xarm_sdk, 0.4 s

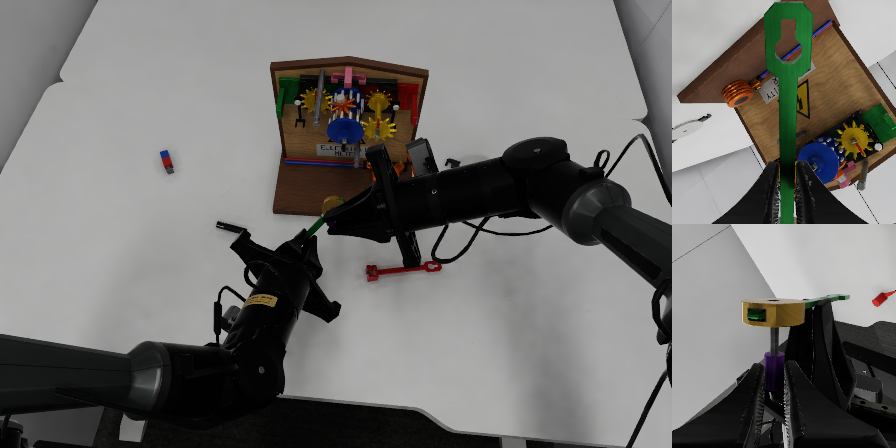R 297 -16 222, -8 91 -42, -51 -39 -76, 9. L 292 27 168, 89 -12 -43, 35 79 51, 7. Camera 16 -43 702, 50 5 -87, 10 -99 0
right.set_servo_cartesian([297.1, -15.5, 222.2, -118.7, 29.8, -10.3])
right.set_gripper_position(76)
left.set_servo_cartesian([292.1, 27.3, 168.0, 130.6, 48.1, 115.0])
left.set_gripper_position(63)

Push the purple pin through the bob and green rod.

right.set_servo_cartesian([303.4, -16.1, 219.1, -118.2, 29.8, -10.1])
right.set_gripper_position(0)
left.set_servo_cartesian([292.2, 27.4, 168.0, 130.6, 48.1, 115.0])
left.set_gripper_position(0)
